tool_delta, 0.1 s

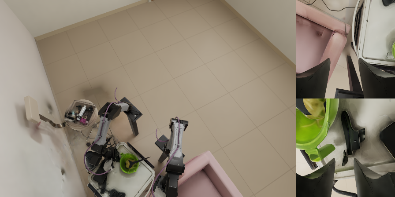R -232 1304 154, 48 84 -24, -86 40 -32, 31. L 71 1097 -58, -38 76 -53, -83 -3 56, 48. Camera 1342, 0 91 42, 100 0 0

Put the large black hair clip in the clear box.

R492502510502497502501 L500500500500500500501
